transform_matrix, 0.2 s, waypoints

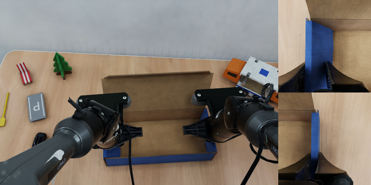R 268 -137 43, 28 5 -96, 13 -99 -1, 9. L 234 116 43, 27 3 -96, 15 -99 2, 27. Camera -30 23 655, 56 4 -83, 7 -100 0
right matrix: 0.951 0.131 0.281 0.268 0.122 -0.991 0.048 -0.137 0.285 -0.011 -0.958 0.043; gripper: 0.009
left matrix: 0.952 0.154 0.266 0.234 0.153 -0.988 0.026 0.116 0.267 0.016 -0.964 0.043; gripper: 0.027

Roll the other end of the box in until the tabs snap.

right matrix: 0.957 0.140 0.255 0.262 0.133 -0.990 0.043 -0.137 0.259 -0.007 -0.966 0.037; gripper: 0.000
left matrix: 0.958 0.138 0.250 0.229 0.133 -0.990 0.038 0.118 0.253 -0.003 -0.968 0.035; gripper: 0.025
